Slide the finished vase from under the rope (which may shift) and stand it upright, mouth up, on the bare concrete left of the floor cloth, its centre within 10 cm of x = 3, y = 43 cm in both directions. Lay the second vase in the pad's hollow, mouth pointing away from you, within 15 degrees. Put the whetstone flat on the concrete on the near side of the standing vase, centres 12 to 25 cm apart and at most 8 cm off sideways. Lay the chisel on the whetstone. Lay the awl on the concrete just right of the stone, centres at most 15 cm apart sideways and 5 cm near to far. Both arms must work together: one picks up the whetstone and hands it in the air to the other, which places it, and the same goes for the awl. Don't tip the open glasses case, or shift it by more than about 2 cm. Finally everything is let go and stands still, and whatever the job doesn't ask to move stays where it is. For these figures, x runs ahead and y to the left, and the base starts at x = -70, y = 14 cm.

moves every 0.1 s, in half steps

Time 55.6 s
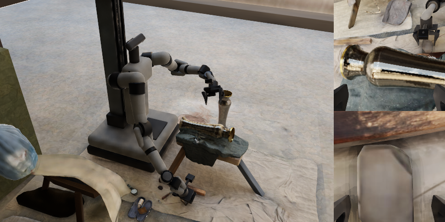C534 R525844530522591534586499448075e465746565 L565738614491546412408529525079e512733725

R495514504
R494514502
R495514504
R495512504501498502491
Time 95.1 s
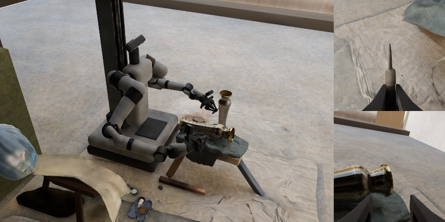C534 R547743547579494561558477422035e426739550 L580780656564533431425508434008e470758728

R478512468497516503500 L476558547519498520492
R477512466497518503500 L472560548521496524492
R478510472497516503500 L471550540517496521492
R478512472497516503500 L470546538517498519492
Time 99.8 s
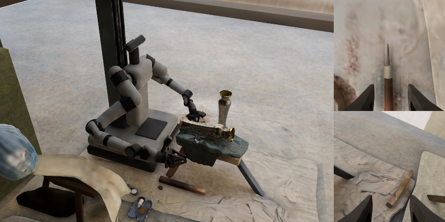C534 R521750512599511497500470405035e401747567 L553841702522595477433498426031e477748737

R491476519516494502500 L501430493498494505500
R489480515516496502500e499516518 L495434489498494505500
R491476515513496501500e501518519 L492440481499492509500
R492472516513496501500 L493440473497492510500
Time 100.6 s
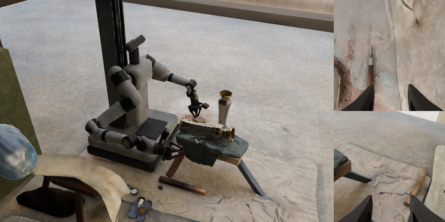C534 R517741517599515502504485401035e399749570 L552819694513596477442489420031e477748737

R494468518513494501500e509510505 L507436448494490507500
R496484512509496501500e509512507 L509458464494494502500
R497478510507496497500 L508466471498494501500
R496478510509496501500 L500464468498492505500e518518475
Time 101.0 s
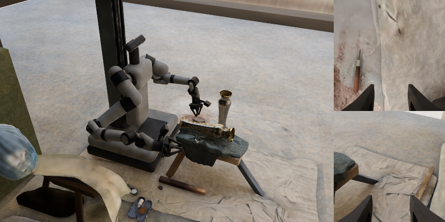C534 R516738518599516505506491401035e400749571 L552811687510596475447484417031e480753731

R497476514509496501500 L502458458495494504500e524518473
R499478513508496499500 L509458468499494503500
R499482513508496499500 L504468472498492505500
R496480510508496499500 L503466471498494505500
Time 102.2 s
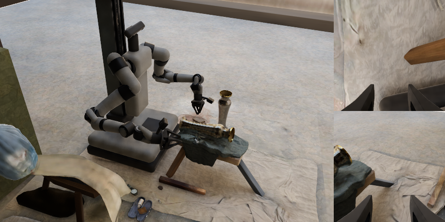C534 R514729523598517511511502401035e399732576 L552794670505595469458474413031e484741717

R497488499 L502466484503496503500
R497494499 L501464482502494506500
R497494497e508458519 L502458478500494506500
R497492499e510458520 L503452471500494504500
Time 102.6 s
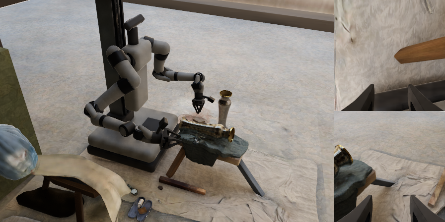C534 R514730524598518511511503401035e400724578 L552790666503595469462472412031e484734711

R498490496 L503450471500492504500
R501484497 L500454470497494503500
R499488498 L501464480502494506500
R499490498 L502460480502494506500
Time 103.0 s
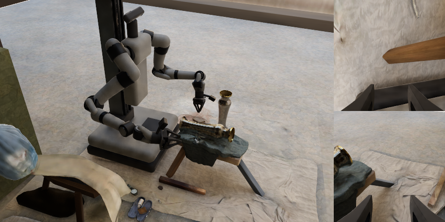C534 R514729523598517511511503401035e400717580 L552785662501595468466470411031e484728705

R500490500e514456514 L503454475500494506500
R500490500e517458515 L502448467500494506500
R499488498 L502448467500494506500
R499490498 L501450465498494505500
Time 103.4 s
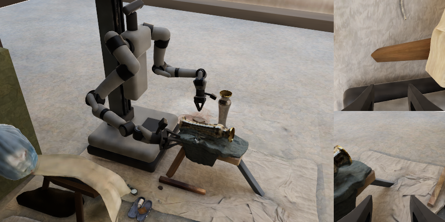C534 R514730523598517511510503401035e403710582 L552779656499594466471467410031e485720699

R500488500 L501460476502494506500
R501488502 L500458474500494506500
R501490502 L500452468499494507500
R501490502 L503444460499492507500
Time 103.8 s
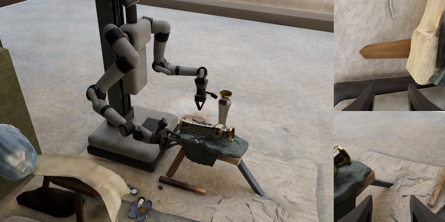C534 R514729523598517511510503401035e406701582 L551772649496594465477465409031e485710690

R500490500 L502454452499492507500
R501488502 L500464442499492507500
R501490502 L499476435497492508500
R501494502 L501486433497490508500
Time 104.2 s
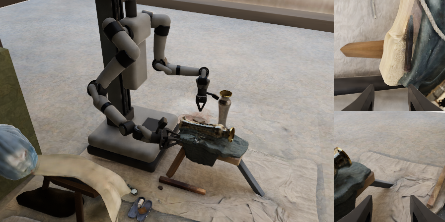C534 R514728522598517511510503401035e408695582 L551768638493593463484462409031e486703678

L500512446498494505495
R500504504 L497528462499498503495
R500504504 L500534478
R500504504 L499526483
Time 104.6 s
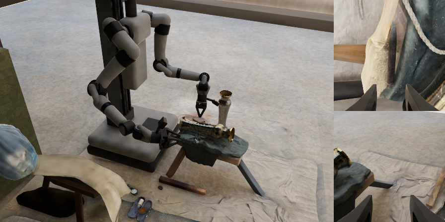C534 R514728522598517510510503401035e408694582 L549773630492592462487461409026e488702672

R500504504 L503518486e501496480
R500504504 L505508491e496496476
L501504487
L497508488
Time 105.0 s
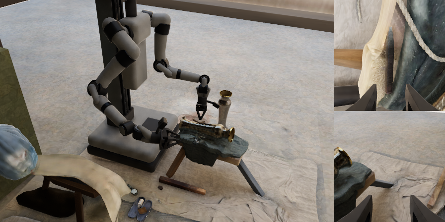C534 R513728523598517511511503401035e408694582 L549776628492592463486462409026e488701670

L498514496
L502510495
L506506493
L503508492e499496487
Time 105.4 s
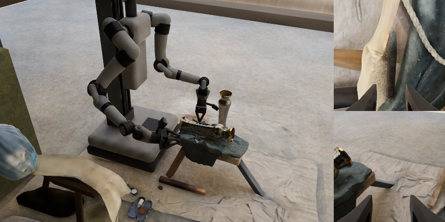C534 R514728523598517511511503401035e408694582 L549780627492593463486462408026e489701669

L502504495e497498486
L501496493
L501496497
hold
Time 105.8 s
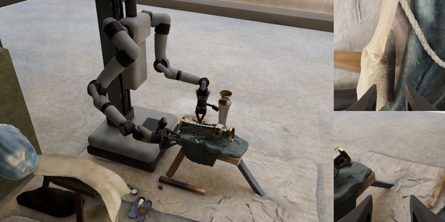C534 R514728523598517511511503401035e408694582 L549780626492593463486462408026e489700668

L503496501
L503496501
L503496501
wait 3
L501504497
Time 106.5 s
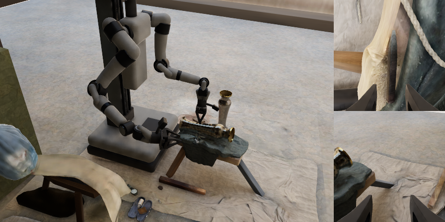C534 R514728523598517511511503401035e408694582 L549780627492593463486462408026e489700668

L502510495
L504508494
L506506493
L508508494499502498500
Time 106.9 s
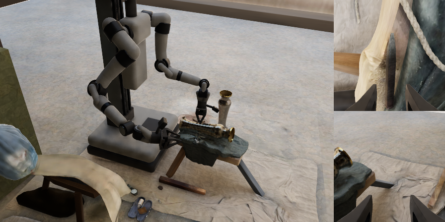C534 R514728523598517511511503401035e408694582 L549782625491592462487461409026e491700668

L507506495
L507506497
L507510497
L504508498
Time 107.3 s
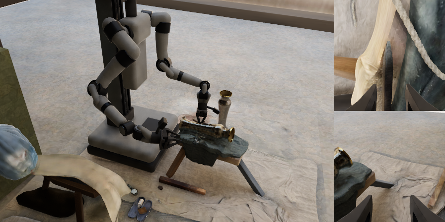C534 R514728523598517511511503401035e408694582 L550784624491592462486461409026e493699667

L503508497
L507510495501504497500
L503508497
L504506498
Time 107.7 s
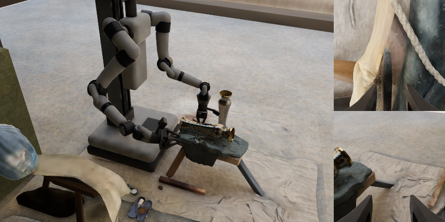C534 R514728523598517511511503401035e408694582 L550786623491592461486461409026e495698667

L504510498
L500510500
L502506499
L501504497
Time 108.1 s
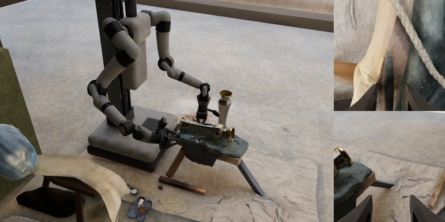C534 R514728523598517511511503401035e408694582 L550787622491592462485461409026e496697667

L500500500
L500500500500500500500
hold
hold
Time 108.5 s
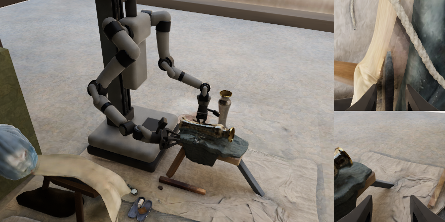C534 R514728523598517511511503401035e408694582 L550787622491592462485461409026e496697667

L498502501500500500485
L498502501500500500485
L498502501500500500493
hold
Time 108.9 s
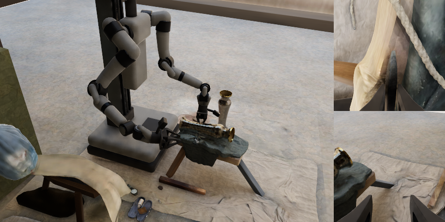C534 R514728523598517511511503401035e408694582 L550787622491592462485461409011e496697667

hold
hold
L500502500502502499488
L500504500500502500488
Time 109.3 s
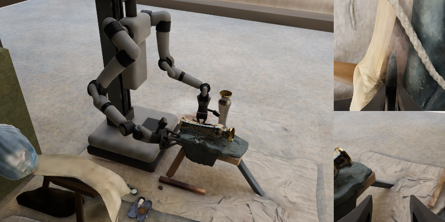C534 R514728523598517511511503401035e408694582 L550787622491592462485461409010e496697667

L498504501500500500490
L500502500500500500490
L500502500500500500490
hold
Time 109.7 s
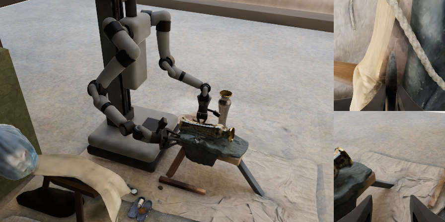C534 R514728523598517511511503401035e408694582 L551787622490592462485461409010e497696667

hold
hold
L502480506
L505460513
L507450543506506498490
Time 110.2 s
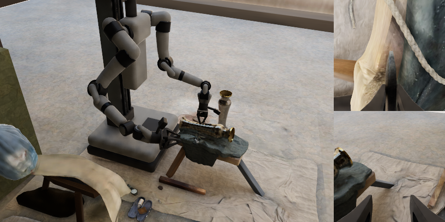C534 R514728523598517511511503401035e408694582 L551782623491592461484460410010e495698669

L508454568510512494490
L507482586515518494490
L498508585514520497490
L498514581512520497490
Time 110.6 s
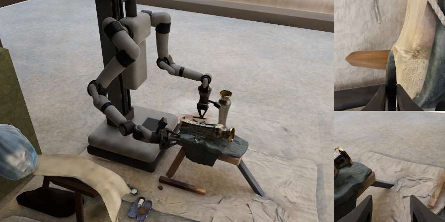C534 R514728523598517511511503401035e408694582 L553779636491594468474467409010e494700678

L504506557509512496490
L512502551508514493490
L512502556508518493490
L510508578512520493490
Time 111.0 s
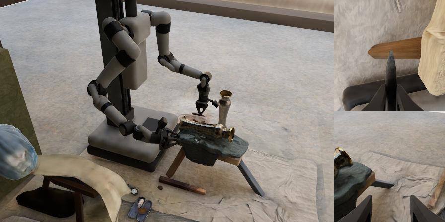C534 R514728523598517511511503401035e408694582 L552782650489597476462474411010e496698689

L511506563510512494490
L510508552508512494490
L509512553507516495490e522474549
L511516573510518494490e525468557
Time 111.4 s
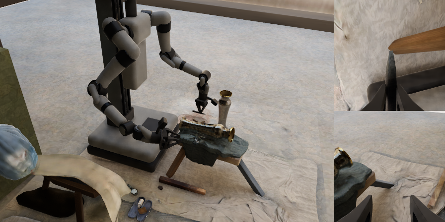C534 R514728523598517511511503401035e408694582 L554785660491598481452479415010e498695698

L512512566511508495490
L510514556509508496490
L508522551505512496490
L508528568508514494490
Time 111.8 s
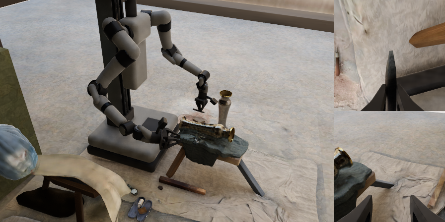C534 R514728523598517511511503401035e408694582 L555790671492599486446484418010e501691704

L508518562509508496490
L506520547506508498490
L510528550505510496490
L510534561507510497490
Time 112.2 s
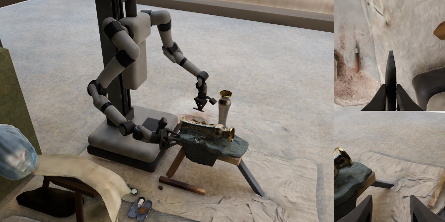C534 R514728523598517511511503401035e408694582 L556794681494599489441488420010e502689706

L504522546506506498490
L508522540504506498490
L511532543503508497490
L505542559506506498490
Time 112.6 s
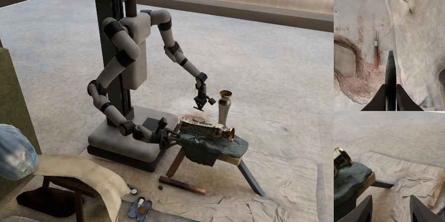C534 R514728523598517511511503401035e408694582 L557802694495600495437493423010e505688704

L504524531
L506522526502504499491
L520528533502508495491
L513538547503506497491
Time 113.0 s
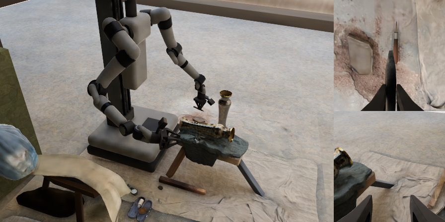C534 R514728523598517511511503401035e408695582 L558808705497600498434496425010e509689697

L498544533500506500491
L502536516
R498512501 L502540536504504498491
R497510499 L505544554506506498491
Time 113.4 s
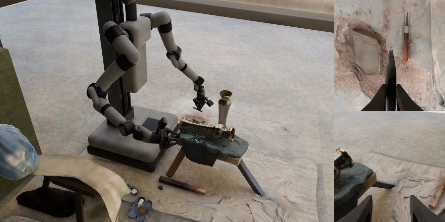C534 R514728523598516512511504401035e406700582 L558815711497600498431497427010e509695696

L504540537504506498491
R499508498 L497548525
R497510499 L501550519502504499491
R499506498 L504544516
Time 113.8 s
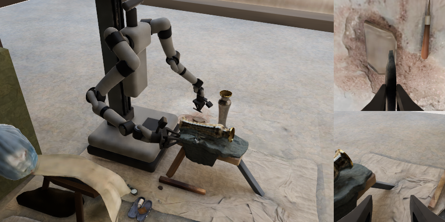C534 R514727523598516512511503401035e404706582 L559822717497600500430498429010e508703697

R500510500 L501540513
R499508498 L503534512
R499504498 L506530515
R499504498 L505526513501502497491
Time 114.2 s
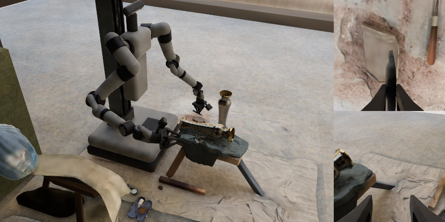C534 R514728523598516512511504401035e403712582 L558828719497600500429498429010e507709698

R499506498 L504516509
R500504500 L503512507
L505512507
L506514504
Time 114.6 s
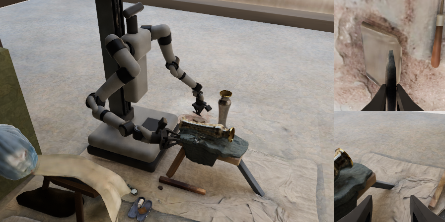C534 R514728523598516512511504401035e403714582 L558831719498600500429498430010e507712699

L503516503
L502516504
L502512504
L501506502
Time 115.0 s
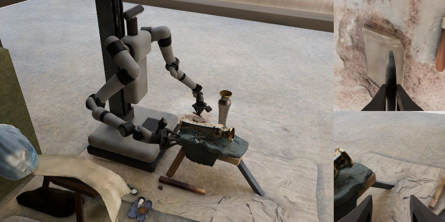C534 R514729523598516512511504401035e402716582 L559833720498600500429499430010e507715699

hold
hold
hold
hold
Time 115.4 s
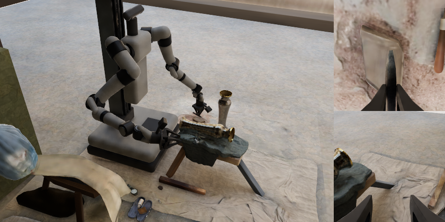C534 R514728523598516511511504401035e402716582 L559833719498600500429498430010e507715699

hold
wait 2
L505516502
L507530501
R502506499 L505544502
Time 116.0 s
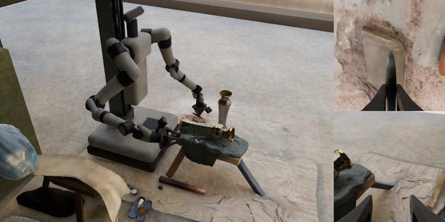C534 R513727522598516511510504401035e402719581 L559836720498600500429499430010e507718699

R501514502 L507550501
R500512500 L507538501
R503510501 L506528498
R502508499 L505514496500500500521
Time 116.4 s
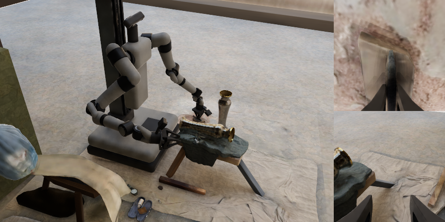C534 R513729523598517511510504401035e401725581 L559842721498600501429499430011e507724699

L504504498500500500521
L504502498500500500517
hold
hold
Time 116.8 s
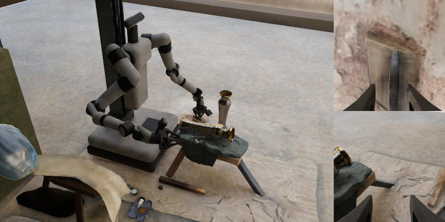C534 R513729523598517511510504401035e401725581 L560842722498600502429500430029e507725699

L499502492
L500504489
L501498493497504488500
L501492497497506477500
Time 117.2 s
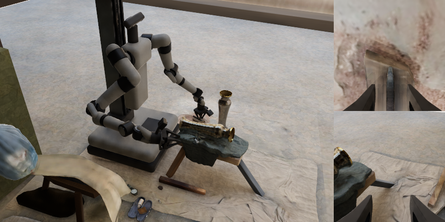C534 R513729523598517511510504401035e401725581 L563841718502600498428501431029e504726702

L482494518503506475500
L467498542506502478500
L472472520501502487500
L480444510
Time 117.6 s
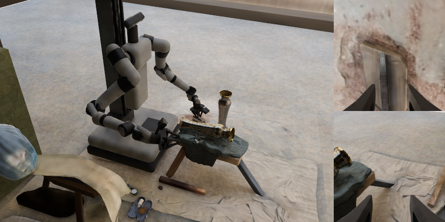C534 R513729522598517511510504401035e401725581 L560836718518598497426511434029e486728718

L489418515
L484410519
L476436514
L473462509
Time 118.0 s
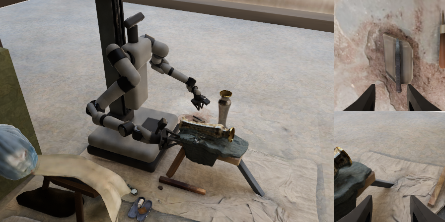C534 R513729522598517511510504401035e401725581 L560818720521598498426514434029e479723729

L480486508
L486502503
L495504504
L496504502
L496502502
L496502502
L495504504
L495504504
L495504504
L497504503
L496504502
L496502502
L496502502
L497504503
L495504504
L496502502
L496502502
L495504504
L495504504
L495504504
L495504504
L497504503
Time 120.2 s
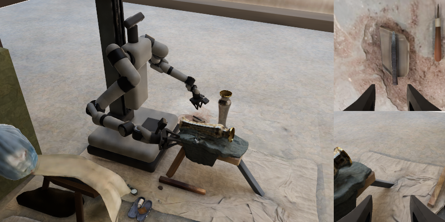C534 R513729522598517511510504401035e401725581 L558817720519598498426513434029e477722730

hold
hold
hold
hold
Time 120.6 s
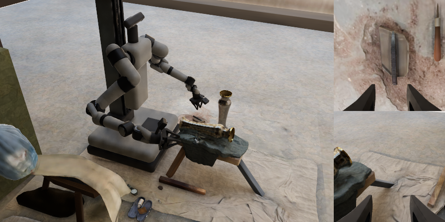C534 R513729522598517511510504401035e401725581 L558818720519598498426513434029e477722730

hold
hold
hold
hold
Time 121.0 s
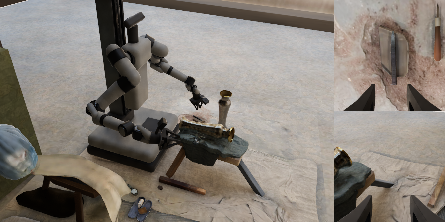C534 R513729522598517511510504401035e401725581 L558818720519598498426513434029e477722730

hold
hold
hold
hold
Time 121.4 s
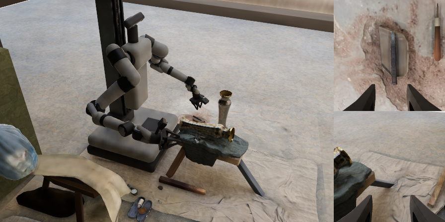C534 R513729522598517511510504401035e401725581 L558818720519598498426513434029e477722730

done
